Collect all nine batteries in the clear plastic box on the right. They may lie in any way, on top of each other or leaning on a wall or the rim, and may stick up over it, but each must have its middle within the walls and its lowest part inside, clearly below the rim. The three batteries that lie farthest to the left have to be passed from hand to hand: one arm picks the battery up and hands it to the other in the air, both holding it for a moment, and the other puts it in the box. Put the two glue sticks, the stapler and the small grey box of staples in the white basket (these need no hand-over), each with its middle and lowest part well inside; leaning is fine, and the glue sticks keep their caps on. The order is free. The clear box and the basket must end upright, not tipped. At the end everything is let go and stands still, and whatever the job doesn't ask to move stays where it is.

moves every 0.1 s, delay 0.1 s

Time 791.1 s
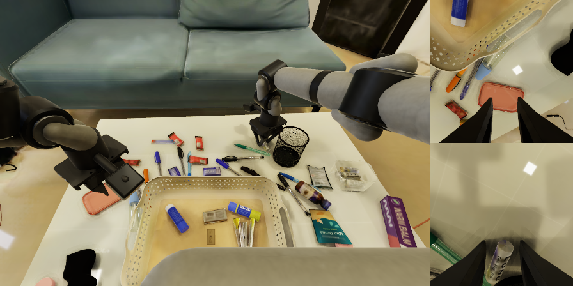C547 R541635375499600500586501550030e555543309 L447598307500600498443499418024e421503233

R501498501501500499493
R503498501500500499493
R502498501500499499493
R501498500500500499493
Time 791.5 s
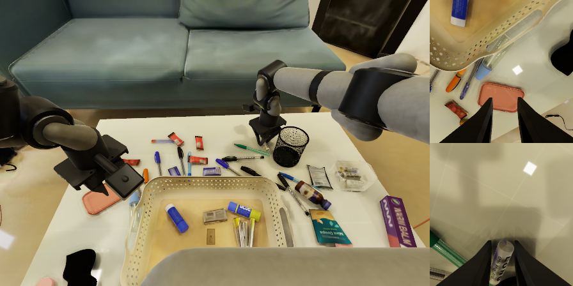C547 R541635375500600500586500551020e555543309 L447598307500600498443499418024e421503233

R501499500500500500493
R501499500500500500493
R501499500500500500494
R500499500500500500495
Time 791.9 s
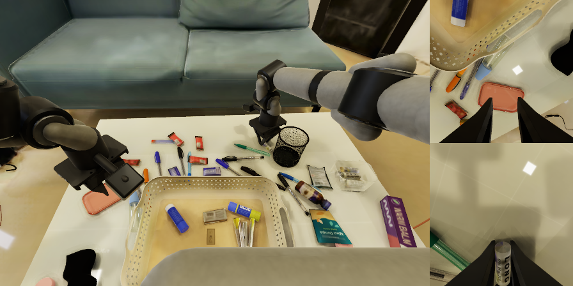C547 R541635375500600500586500550014e555543309 L447598307500600498443499418024e421503233

R500499500500500500495
R500499500500500500507
hold
hold
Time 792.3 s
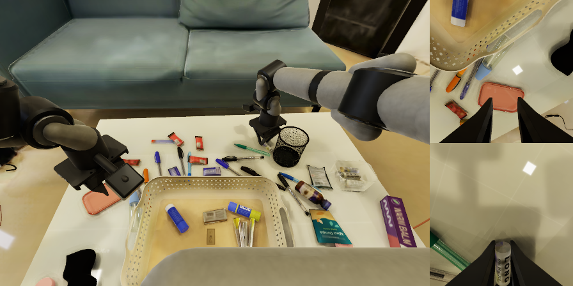C547 R541635375500600500586500550014e555543309 L447598307500600498443499418024e421503233

hold
R499491500500499500490
R498484500
R496466502500498500490
R497451504501497499490
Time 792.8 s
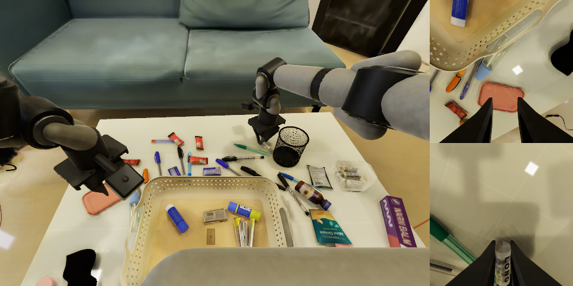C547 R539630374500600499585501552014e556540308 L447598307500600498443499418024e421503233

R493435505501496499490
R491427504501495500490
R508434493501488500490
R529445482501482499490
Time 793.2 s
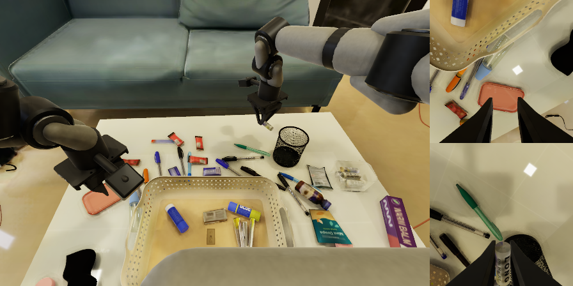C547 R535604374500600500578500563014e563527305 L447598307500600498444499417024e421503233

R557471472501480499490e558454466
R569490468502478499490e561461458
R570497463500477500490
R567495464501477500490
